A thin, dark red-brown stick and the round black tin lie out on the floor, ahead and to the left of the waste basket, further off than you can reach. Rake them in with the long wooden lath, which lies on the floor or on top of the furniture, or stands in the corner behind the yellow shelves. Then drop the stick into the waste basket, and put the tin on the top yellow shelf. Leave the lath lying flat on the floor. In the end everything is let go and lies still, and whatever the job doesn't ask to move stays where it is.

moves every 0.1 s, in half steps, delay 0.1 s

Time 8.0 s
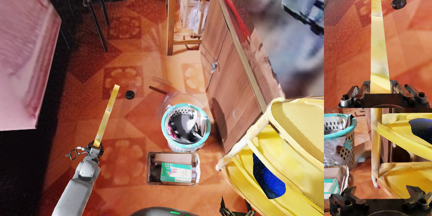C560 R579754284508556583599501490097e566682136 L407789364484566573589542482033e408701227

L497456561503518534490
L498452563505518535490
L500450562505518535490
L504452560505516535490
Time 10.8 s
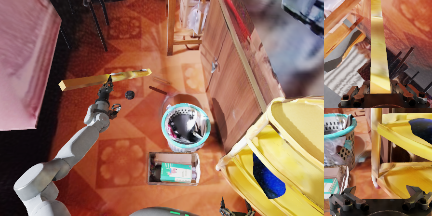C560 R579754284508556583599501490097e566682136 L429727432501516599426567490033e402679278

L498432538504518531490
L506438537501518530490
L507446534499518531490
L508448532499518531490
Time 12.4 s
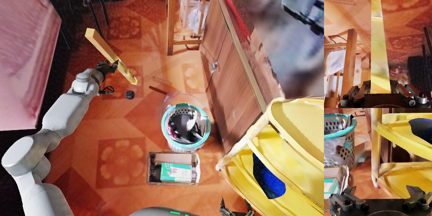C560 R579754284508556583599501490097e566682136 L440709446525540588403503526033e401659293

L501482506
L496486506
L496486506
L495484504
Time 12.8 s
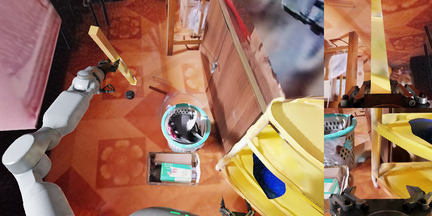C560 R579754284508556583599501490097e566682136 L441708446525541587404500528033e402658294

L495484504
L497484503
L495486504
L495490504
L497494503
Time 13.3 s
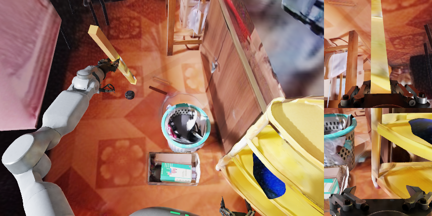C560 R579754284508556583599501490097e566682136 L441707447525541588404500528033e402658294

L498496501
hold
hold
hold
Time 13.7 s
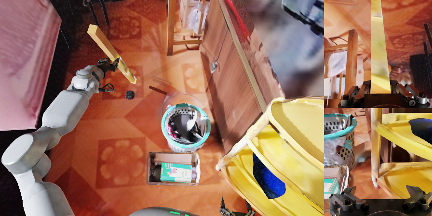C560 R579754284508556583599501490097e566682136 L441707447525540588404500528033e402658294

hold
L500506500
L497512499
L499516498
L501520497
L504520498
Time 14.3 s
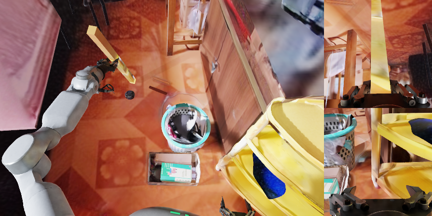C560 R579754284508556583599501490097e566682136 L440708447525540588404500527033e402658294

L503518497
L501520497
L501520497
L503520497
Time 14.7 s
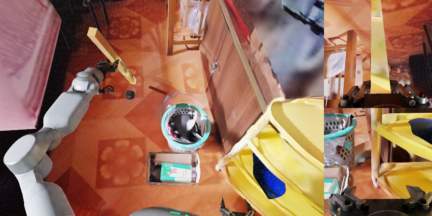C560 R579754284508556583599501490097e566682136 L440710447525540588404500527033e402659294

L503520497
L503522497
L503520497
L503520497
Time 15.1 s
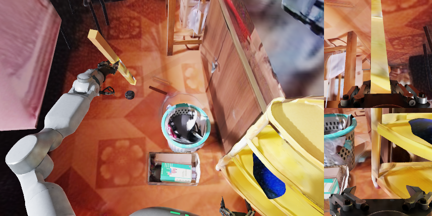C560 R579754284508556583599501490097e566682136 L440712447525540588404500527033e403660294

L503520497500500500490
L505520496
L503520497
L502518499
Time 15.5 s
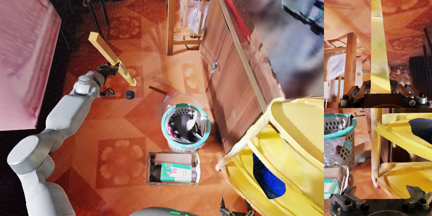C560 R579754284508556583599501490097e566682136 L440714447525539588404500527033e403661294

L502522499
L503524497
L503524497
L503524497
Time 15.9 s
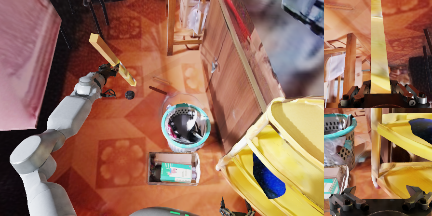C560 R579754284508556583599501490097e566682136 L440717447525539589404500527033e404662294

L504522498
L505524496
L500500500500500500490
L500500500
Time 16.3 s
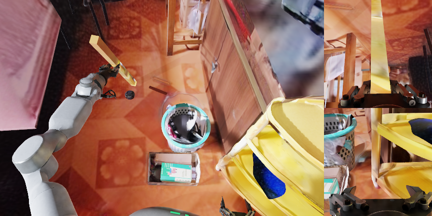C560 R579754284508556583599501490097e566682136 L440718447525538589404500527033e405662294

hold
L500504500
L498502490
L498498481496500502490
L495498474494500501490
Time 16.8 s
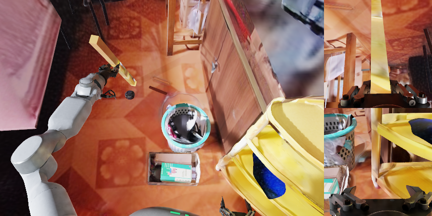C560 R579754284508556583599501490097e566682136 L439717446524539589404500527033e404662294

L496496471494500501490
L492500453
L488500435496502502490
L488502435
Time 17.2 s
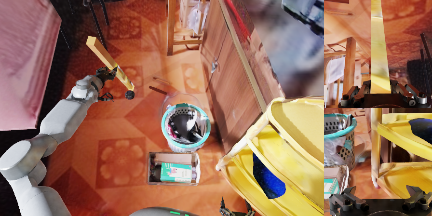C560 R579754284508556583599501490097e566682136 L437717439524542588403500526033e397659288

L490498434
L491500429497502499490
L490500434496502500490
L490500436
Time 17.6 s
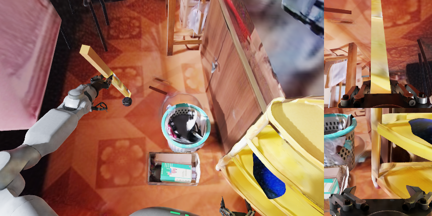C560 R579754284508556583599501490097e566682136 L432716425524544587404500526033e387654278

L490500432
L488504435
L487504433
L487506429
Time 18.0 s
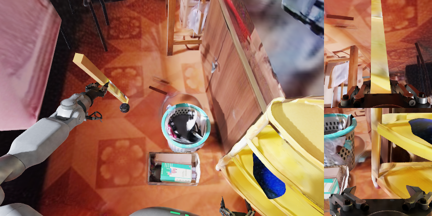C560 R579754284508556583599501490097e566682136 L429715413524544587404500527033e380647270

L486510432
L488508431
L486508432
L486510436
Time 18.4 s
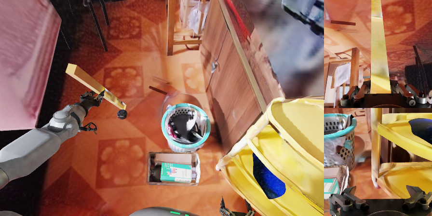C560 R579754284508556583599501490097e566682136 L426715400524543587404500527033e376639262

L494510459
L495508465
L493506466
L489508466
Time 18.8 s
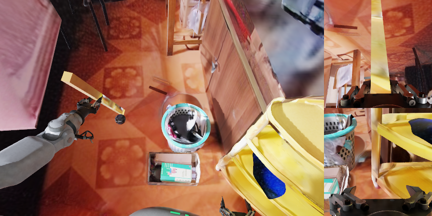C560 R579754284508556583599501490097e566682136 L424715392525544587404500527033e374633257

L492508473
L494506477
L495506480
L495508480
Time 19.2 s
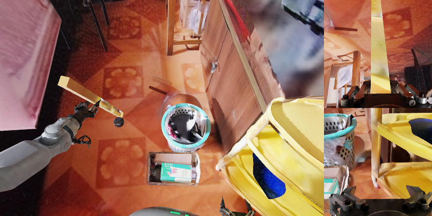C560 R579754284508556583599501490097e566682136 L422715387524544587404500527033e373629255

L493508481
L492508482
L495506485
L498506490
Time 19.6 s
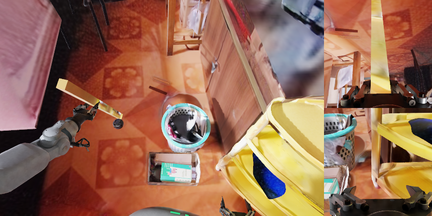C560 R579754284508556583599501490097e566682136 L422715384524544587404500527033e373627254

L497506495
L497506497
L497506497
L497506497
L497506497
L497506497
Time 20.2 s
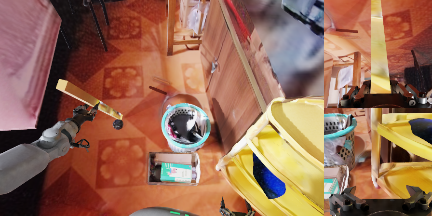C560 R579754284508556583599501490097e566682136 L422716384525544586404500527033e373626254

L497504499
hold
hold
L495500469498498501490
L488500441
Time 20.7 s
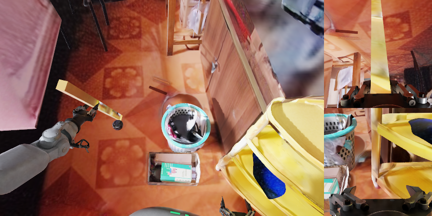C560 R579754284508556583599501490097e566682136 L421716383524544586404500527033e373625253

L490504434496500502490
L497504455
L497502466
L495502465
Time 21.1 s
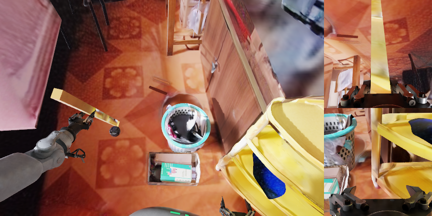C560 R579754284508556583599501490097e566682136 L419716373523545586403500526033e372618249

L494502468
L496502473
L497502479
L499502483
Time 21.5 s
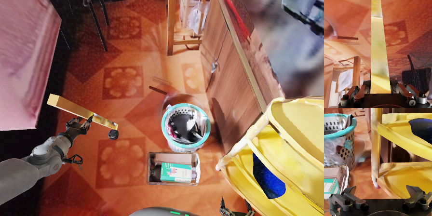C560 R579754284508556583599501490097e566682136 L417716367523546586403500526033e373614248

L499502483
L499502483
L499502483
L498502486
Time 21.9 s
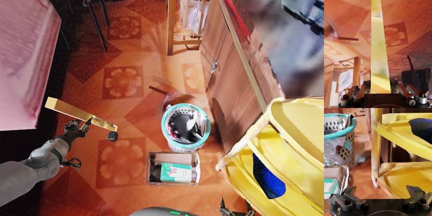C560 R579754284508556583599501490097e566682136 L416716364523546586403500526033e373612247

L500502491
L503500497
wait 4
L506490517
L511478533
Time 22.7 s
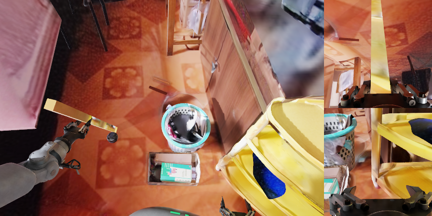C560 R579754284508556583599501490097e566682136 L416716363523546586403500526033e373611246

L514450540
L516428539
L531442547504504498490
L546470556504506498490
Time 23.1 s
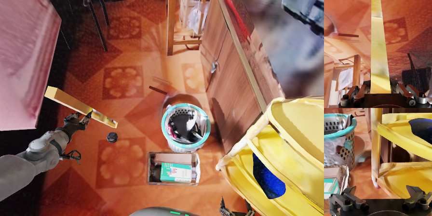C560 R579754284508556583599501490097e566682136 L419707370523547585403500526033e373611245

L550488556
L545486559504504498490
L544486561504504498490
L545488563504504498490
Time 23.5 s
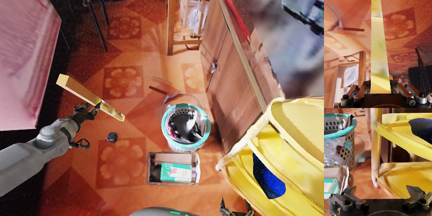C560 R579754284508556583599501490097e566682136 L429706380527546585405500530033e372620250

L528488542
L526488543504502498490
L533492553504502500490
L549488563505504497490
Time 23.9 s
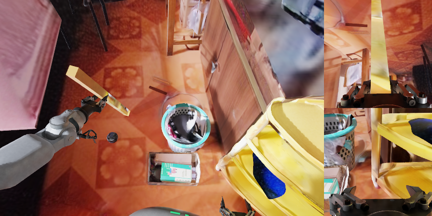C560 R579754284508556583599501490097e566682136 L436705389529545584405500532033e373629255

L528488542
L524486542
L535490552504502500490
L553486562505504497490
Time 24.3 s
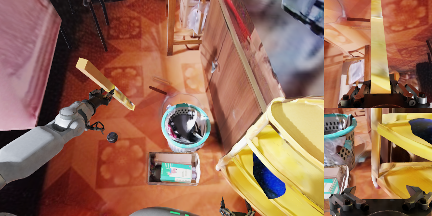C560 R579754284508556583599501490097e566682136 L443705398530544584406500534033e376639262

L530490541
L526488543504502498490e520544524
L535490552e529554533
L547488560503504497490
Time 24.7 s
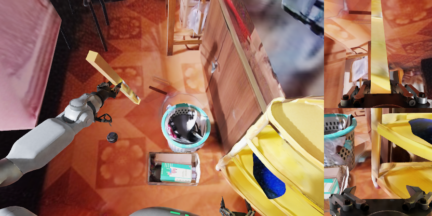C560 R579754284508556583599501490097e566682136 L450704407532543584407500536033e380648268

L527488540
L523490545504500498490
L536496554504502498490
L552496560503506497490
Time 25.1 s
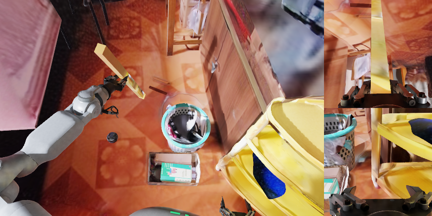C560 R579754284508556583599501490097e566682136 L457703416535542584408500538033e386656275

L526498537
L520500539
L535506552502502499490
L554506559503504497490
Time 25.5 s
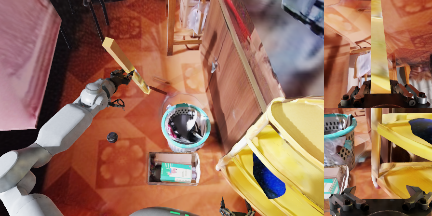C560 R579754284508556583599501490097e566682136 L464704425537541584408500540033e393661283

L526504537
L520504539502502499490
L533506553
L546508556504504498490
